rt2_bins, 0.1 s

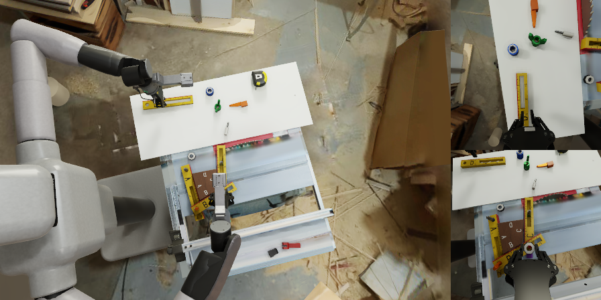R 455 -38 75, 11 49 -87, 97 -23 -1, 30. L 312 368 55, 8 -1 -100, -11 -99 0, 17. Camera 460 -84 1135, 4 18 -98, 97 -23 0

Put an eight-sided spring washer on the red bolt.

0 129 128 126 128 128 128 255 128 128 128 128 128 128 194
